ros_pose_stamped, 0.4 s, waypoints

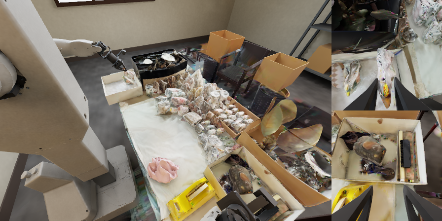R 554 -554 192, 66 4 -75, 7 -100 0, 49. L 382 459 213, 59 -19 -79, -12 -98 14, 26. Camera 298 -517 721, 28 64 -72, 92 -40 0
right_pose: {position: {x: 0.5539, y: -0.5545, z: 0.1920}, orientation: {x: -0.934, y: -0.032, z: -0.354, w: 0.012}}
right_gripper: {position: 0.0486}
left_pose: {position: {x: 0.3819, y: 0.4593, z: 0.2132}, orientation: {x: 0.945, y: -0.037, z: 0.314, w: 0.087}}
left_gripper: {position: 0.0264}

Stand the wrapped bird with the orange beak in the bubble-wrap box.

right_pose: {position: {x: 0.5541, y: -0.5545, z: 0.1920}, orientation: {x: -0.934, y: -0.032, z: -0.354, w: 0.012}}
right_gripper: {position: 0.0492}
left_pose: {position: {x: 0.3837, y: 0.4981, z: 0.1853}, orientation: {x: 0.944, y: -0.028, z: 0.317, w: 0.089}}
left_gripper: {position: 0.0163}
